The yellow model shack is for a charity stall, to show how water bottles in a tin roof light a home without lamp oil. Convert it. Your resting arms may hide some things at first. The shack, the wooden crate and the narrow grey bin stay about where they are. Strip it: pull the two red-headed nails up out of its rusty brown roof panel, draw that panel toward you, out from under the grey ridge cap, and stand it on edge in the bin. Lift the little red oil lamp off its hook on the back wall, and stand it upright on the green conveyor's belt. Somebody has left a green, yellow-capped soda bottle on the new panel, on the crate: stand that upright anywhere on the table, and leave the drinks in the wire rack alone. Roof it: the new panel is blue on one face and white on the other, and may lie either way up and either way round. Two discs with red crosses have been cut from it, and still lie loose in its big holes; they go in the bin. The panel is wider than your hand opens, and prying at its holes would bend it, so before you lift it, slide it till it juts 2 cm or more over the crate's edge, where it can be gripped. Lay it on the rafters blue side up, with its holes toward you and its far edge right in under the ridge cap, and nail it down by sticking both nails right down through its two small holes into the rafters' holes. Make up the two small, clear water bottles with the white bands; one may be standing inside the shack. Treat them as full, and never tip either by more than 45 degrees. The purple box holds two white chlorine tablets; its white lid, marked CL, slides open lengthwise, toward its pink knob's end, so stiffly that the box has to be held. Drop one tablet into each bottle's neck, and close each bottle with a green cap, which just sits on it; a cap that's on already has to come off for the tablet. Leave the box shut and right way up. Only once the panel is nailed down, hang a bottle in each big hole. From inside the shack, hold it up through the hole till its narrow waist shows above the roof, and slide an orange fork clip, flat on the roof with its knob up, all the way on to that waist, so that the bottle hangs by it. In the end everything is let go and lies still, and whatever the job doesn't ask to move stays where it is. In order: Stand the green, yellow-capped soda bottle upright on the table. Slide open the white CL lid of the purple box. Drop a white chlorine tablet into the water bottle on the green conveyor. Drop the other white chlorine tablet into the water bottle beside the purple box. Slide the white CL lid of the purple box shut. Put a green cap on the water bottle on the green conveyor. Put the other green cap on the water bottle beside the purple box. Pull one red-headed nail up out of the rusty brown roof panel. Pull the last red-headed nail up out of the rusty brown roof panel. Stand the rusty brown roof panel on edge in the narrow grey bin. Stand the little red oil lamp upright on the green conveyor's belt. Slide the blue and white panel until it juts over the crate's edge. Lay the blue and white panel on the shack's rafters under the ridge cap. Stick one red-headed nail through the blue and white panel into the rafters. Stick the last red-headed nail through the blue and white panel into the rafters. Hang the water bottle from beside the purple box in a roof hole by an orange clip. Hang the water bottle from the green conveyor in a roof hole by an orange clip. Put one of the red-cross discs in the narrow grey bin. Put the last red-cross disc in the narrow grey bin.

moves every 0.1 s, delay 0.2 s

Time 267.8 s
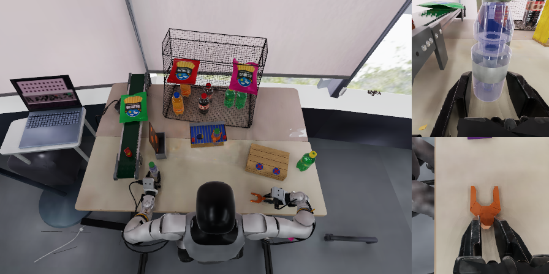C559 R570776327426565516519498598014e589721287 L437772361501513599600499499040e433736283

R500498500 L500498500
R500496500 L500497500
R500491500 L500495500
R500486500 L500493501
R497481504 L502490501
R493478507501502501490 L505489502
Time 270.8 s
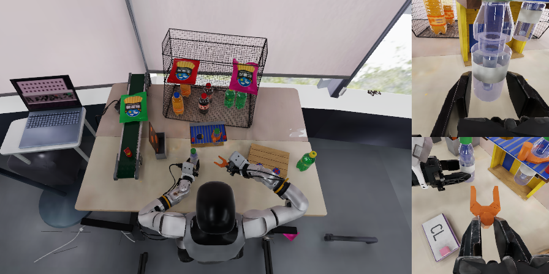C559 R523743358438564546557497582014e586714307 L489764375523518595597495477040e443744300

R477488516500507500490 L514506507504507502490
R467482518500507501490 L517508508504508502490
R481491512499506500490 L513503506504506501490
R481490514499507500490e476502522 L510499506504505500490
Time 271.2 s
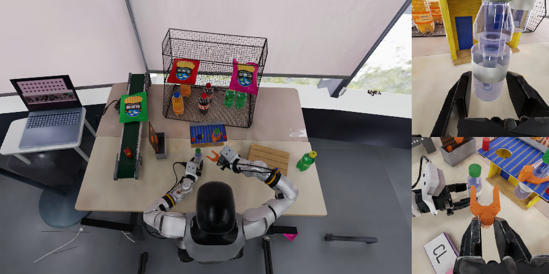C559 R514740363442565550563497578014e579716318 L493768377529518594596498471040e447746302

R477486520500508500490e470500524 L507496508504504500490
R473482519501507501490 L508494508503503500490
R491487524501510500490 L507493512503502500490
R499496525500510501490 L506491516503502499490
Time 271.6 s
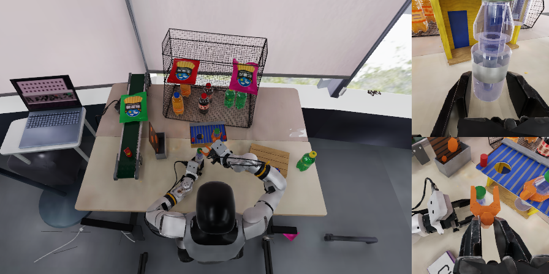C559 R506737369447566553570498572014e570716326 L494771379532518593595500467040e450747304

R505498522501509501490 L504491522502502499490
R508497518503507501490 L503489525
R505495510503503501490e496507501 L503490525
R501494505503501501490e495508501 L503491522
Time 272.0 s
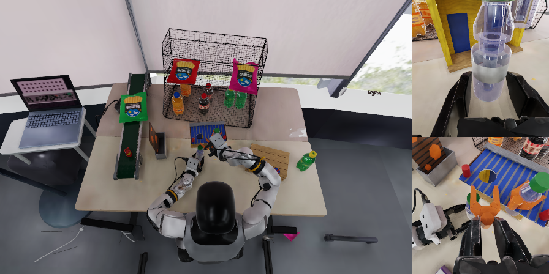C559 R506737376454567558578499563014e565716329 L494771385533517593594501466040e452746307

R497490503503500501490 L502492515
R497488503504500501490 L504491513
R496490501503499501490 L505490512503501498490
R495490501503499502490 L506490512503501498490
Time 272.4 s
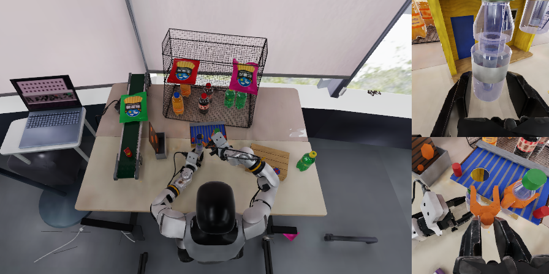C559 R508738378456568559579498561014e564718329 L493771391533518593594501466040e455745311

R495492501503498501490 L505490509503501498490
R497494501e494505502 L506490509503501498490
R498496500e494507501 L506490510503502498490
L507489510503502498490
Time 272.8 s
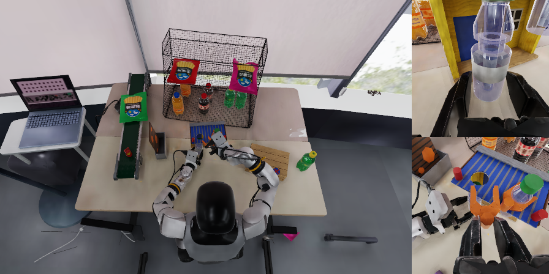C559 R507736378455566561579497561014e564718329 L493771394533518593594501467040e457745313

R504501501 L506490509503501499490
R501502500 L506490508502501499490
R500502500 L506489507503501499490
R500502500 L506488506503501498490
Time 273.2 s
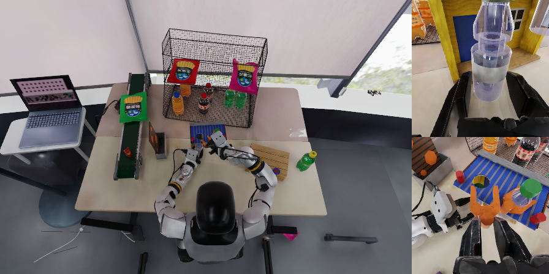C559 R507735378455565561579497562014e563719329 L493772395533518593594501466040e458745314

L506488505503501498490
L506487504503501499490
L506488504503501499490
L506488504503501499490
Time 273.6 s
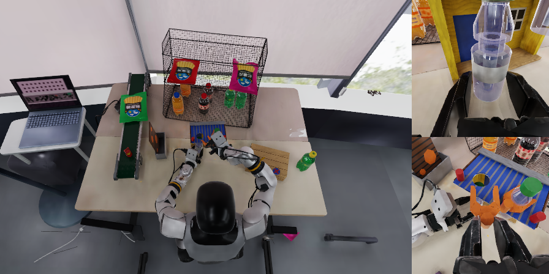C559 R507736378455565561579497562014e563720329 L493772396533518593594500466040e459745315

L505490503503501499490
L504493502
L503499499
L501504498
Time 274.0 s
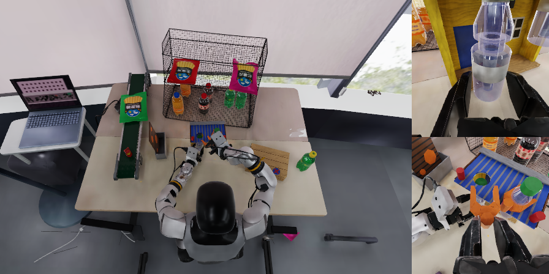C559 R507736378455565561579497562014e563720329 L494768397534515593594501466040e459744316

L500504498
L500505498
L500504499
L499503499
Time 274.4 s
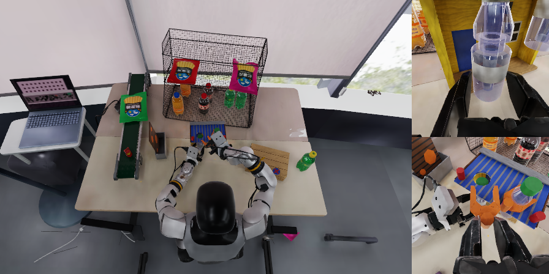C559 R507736378455565561579497562014e563720329 L494768397534514593594500465040e459744316

L499502499
hold
hold
hold
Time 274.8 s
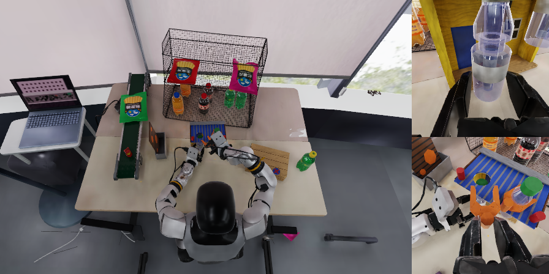C559 R507736378455565561579497562014e563720329 L494769397534515593594500465040e459744315

hold
R499501500499501500490 L500499501
R498501501 L499499501500501499490
R496502503499501501490 L499499503501502499490
R494502504500501501490 L499499504502502499490
R492504506500502501490 L497497505503500498490
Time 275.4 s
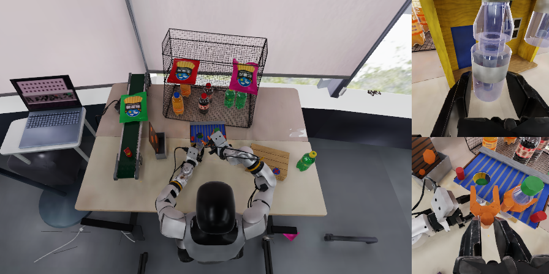C559 R507736378455566561579498561015e562720330 L494769397535515592593500465040e459744316

R492505507499502500490 L500496504502501498490
R494505506 L500495503
R496505505499502499490e490503503 L500495502
R498504503499501499490e491504502 L501493501
